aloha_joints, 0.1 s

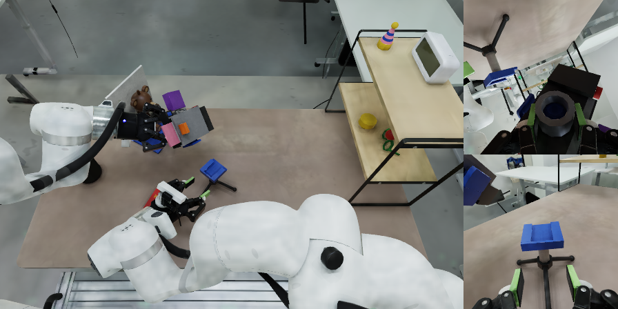R joints 62 42 17 -87 -68 75 138, 381 85 88, 71 -64 -30, -67 -75 0, 59. L joints -10 -8 5 -137 -84 119 -31, 511 151 202, 19 -90 -38, 94 5 35, 47. Camera -2 3 879, 53 -2 -85, 0 -100 2
[-0.176, -0.137, 0.080, -2.383, -1.463, 2.077, -0.549, 0.54, 1.087, 0.734, 0.296, -1.514, -1.188, 1.307, 2.412, 0.68]

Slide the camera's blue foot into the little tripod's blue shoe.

[-0.176, -0.137, 0.080, -2.383, -1.463, 2.077, -0.549, 0.08, 1.077, 0.725, 0.294, -1.533, -1.193, 1.323, 2.416, 0.69]
